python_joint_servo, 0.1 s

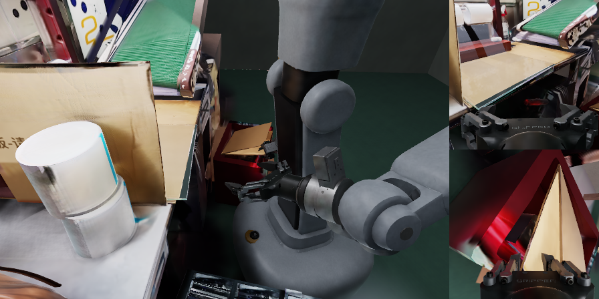R joints -84 86 3 19 17 -2 50, -72 -403 -372, 11 -70 -71, 11 -70 70, 33. L joints 110 -53 -46 -101 -21 -15 62, 269 201 72, 40 -85 -34, -91 -42 0, 102. Camera 442 635 470, -24 -78 -58, -96 29 0
right.servo_j([-1.461, 1.504, 0.050, 0.337, 0.292, -0.031, 0.872])
right.gripper.move(0.033)
left.servo_j([1.912, -0.933, -0.796, -1.759, -0.368, -0.255, 1.087])
left.gripper.move(0.102)

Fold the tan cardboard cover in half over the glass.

right.servo_j([-1.468, 1.503, 0.050, 0.352, 0.295, -0.037, 0.862])
right.gripper.move(0.032)
